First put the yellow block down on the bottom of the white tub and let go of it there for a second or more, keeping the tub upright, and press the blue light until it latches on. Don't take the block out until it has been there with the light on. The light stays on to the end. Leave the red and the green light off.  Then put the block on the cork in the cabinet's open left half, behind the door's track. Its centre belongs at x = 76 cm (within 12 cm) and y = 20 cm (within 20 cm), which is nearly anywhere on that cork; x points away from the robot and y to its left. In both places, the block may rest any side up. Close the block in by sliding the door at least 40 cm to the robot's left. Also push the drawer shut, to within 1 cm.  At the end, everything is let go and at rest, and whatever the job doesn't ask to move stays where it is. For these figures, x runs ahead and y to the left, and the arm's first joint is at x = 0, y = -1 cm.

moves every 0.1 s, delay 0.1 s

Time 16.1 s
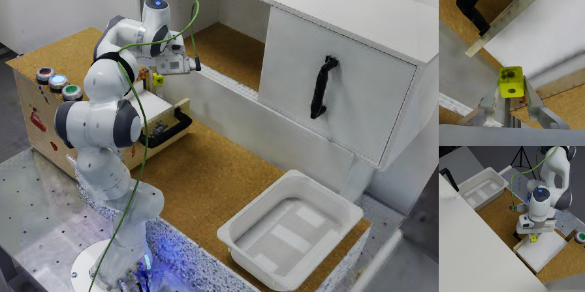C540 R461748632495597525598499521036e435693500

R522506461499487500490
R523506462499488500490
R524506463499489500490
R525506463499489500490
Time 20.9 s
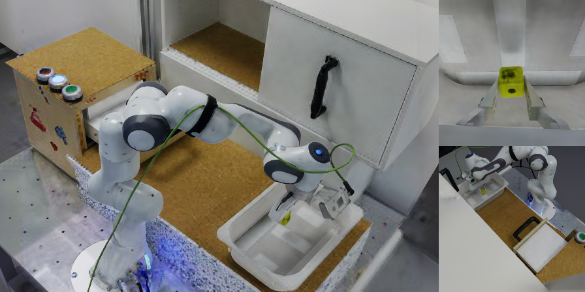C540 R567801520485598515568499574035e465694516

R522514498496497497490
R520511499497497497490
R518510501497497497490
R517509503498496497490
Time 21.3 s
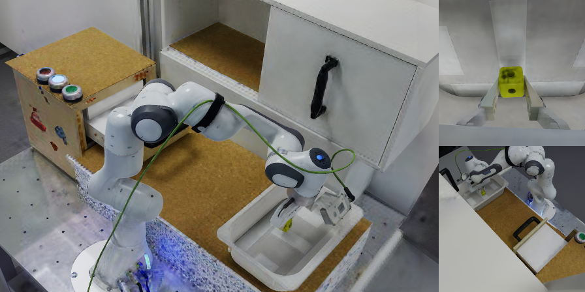C540 R569807519485598513568501574035e469695524

R516507504499496497490
R516506505499496498490
R516504505499497498490
R516504505499497497490
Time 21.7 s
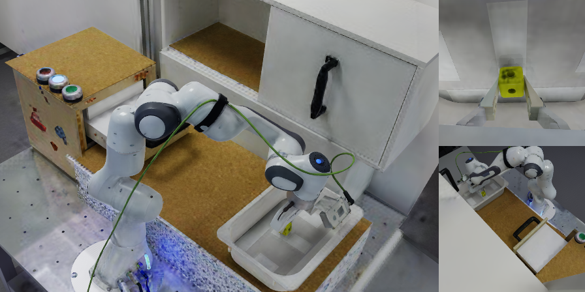C540 R569810518484598513568501574035e470696526

R516505505499496497490
R516503506499496497490
R516501506499496497490
R516499506499496497490
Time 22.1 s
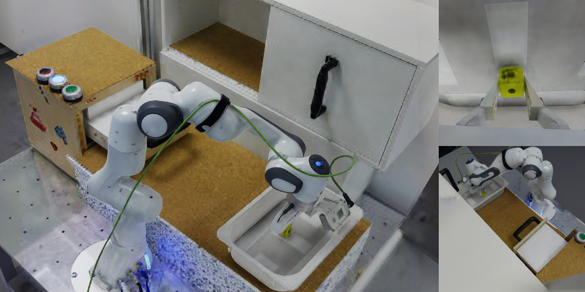C540 R569812518485598512568501574035e471697528

R516497506499496497490
R516497506499497497490
R516497506499497497490
R514497505499497498490
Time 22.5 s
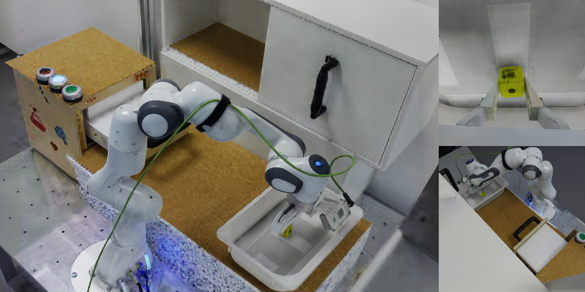C540 R570812519486598512567500574035e472697528

R510497503
R507498501
R503498499
R500498499
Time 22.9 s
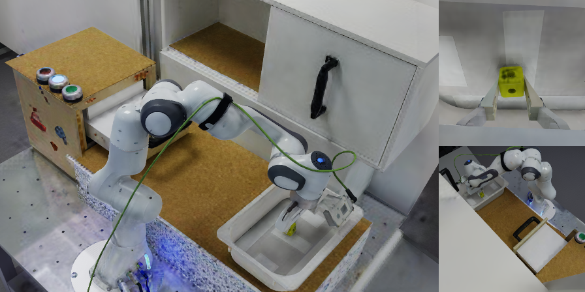C540 R573812520487599511565500576035e473698530

R497498499
R496498500
R496498501
R496498502
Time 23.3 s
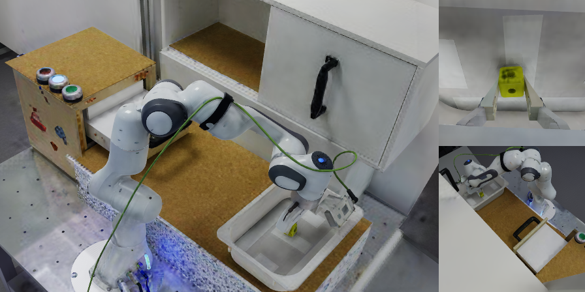C540 R573812519487599510565501576035e474698531

R497498502
R498498502
R499498502
R499498501
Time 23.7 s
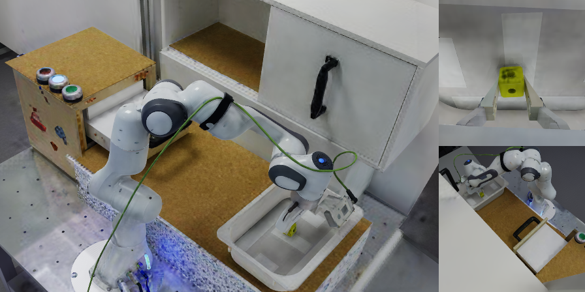C540 R573812520486599511565501576035e474698530

R499498501
R499499501
R499499501500500500532
R499500500500500500532
R499500500500500500526
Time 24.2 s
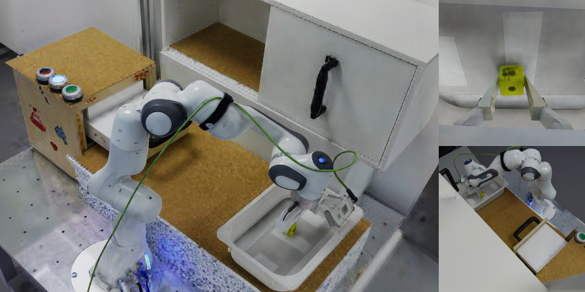C540 R573811520487598511565500576060e473698530

R499501500500500500506
hold
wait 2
R499496499495500495500
R500491499491500490500
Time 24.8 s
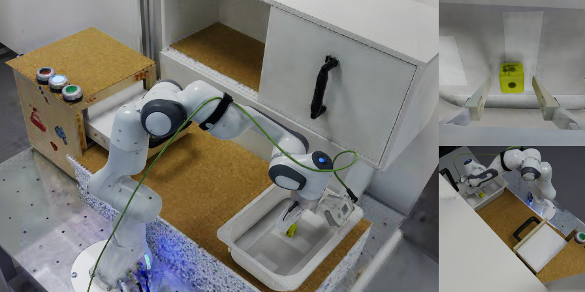C540 R573811519487599510565501576065e472697528

R500486500487501485500
R500484506488501482500
R499483510490501481500
R498484511493500480500
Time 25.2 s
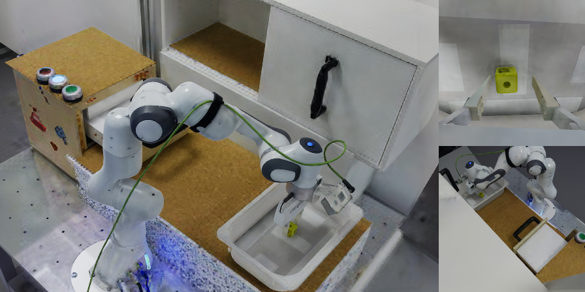C540 R574807516500599490565508576065e465694518

R499483510493500480500
R500481509493500480500
R501481506492501480500
R502482504490501481500
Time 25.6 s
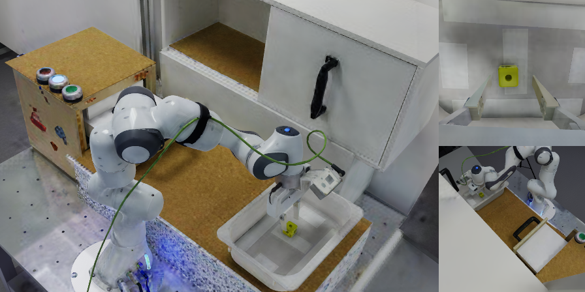C540 R574802518518596480565504576066e457693503

R501489502494501487500
R500495501497501492500
R500499499499501496500
R501501497500501497500
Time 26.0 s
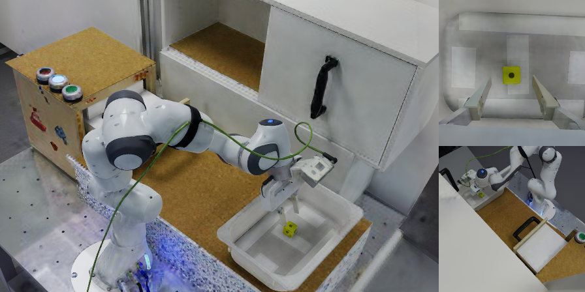C540 R573798519527593475565502576065e453693499

R502502497
R502502498
R501502498
hold
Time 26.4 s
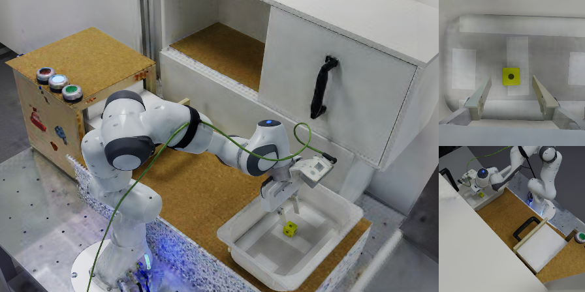C540 R574799519529592475565500576065e452693499

hold
hold
hold
hold
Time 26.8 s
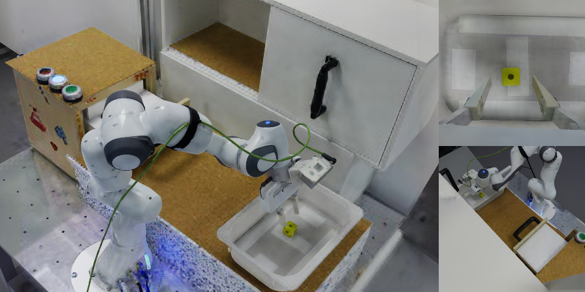C540 R574799519529592475565500576066e452693499

R502510499
R503518499
R504520498
R504523496
R505521496
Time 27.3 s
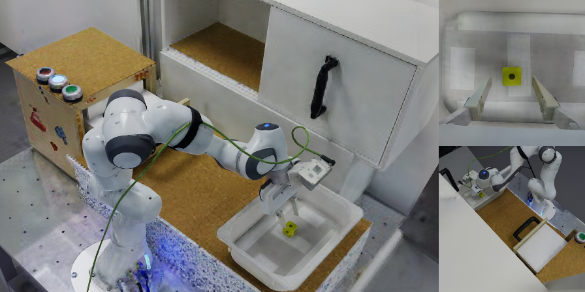C540 R574803519530592476565499576065e454693501

R505519496
R505517497
R505512498
R504511498
